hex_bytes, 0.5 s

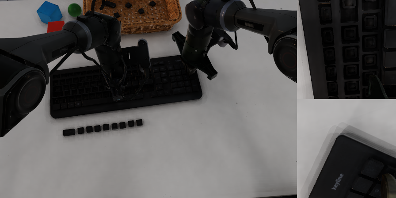R 121 650 409, 1 100 -3, 56 -3 -83, 3. L -80 645 364, 5 100 -1, 15 -1 -99, 30. Camera 684, 0 90 44, 100 0 0

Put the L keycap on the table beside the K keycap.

7FD801800800800800F707EC81D81D800800800B0A
